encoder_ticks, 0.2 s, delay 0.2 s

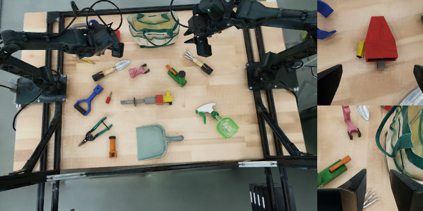R joints -25 75 54 -29 -13 -24, 120 -123 174, 7 66 -75, 99 2 11, 26. L joints 19 81 44 -33 -26 -50, 159 209 85, 51 -16 -85, -28 -96 1, 80. Camera -319 11 986, 22 -1 -98, -6 -100 -1
1762,2904,2667,1717,1899,1774,26,2268,2966,2548,1672,1756,1474,80

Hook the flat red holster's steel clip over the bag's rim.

1761,2903,2667,1717,1899,1774,27,2277,2978,2538,1701,1760,1483,80
